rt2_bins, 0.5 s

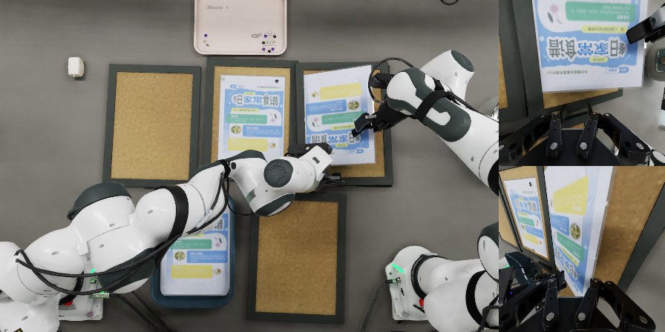R 415 -343 109, -32 42 -85, 9 -88 -46, 56. L 278 -247 54, 1 -50 -86, -1 -86 50, 50. Camera 209 -1 1267, 9 0 -100, 0 -100 0

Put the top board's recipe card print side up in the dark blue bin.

0 129 147 161 145 109 95 96 128 128 128 128 128 128 110
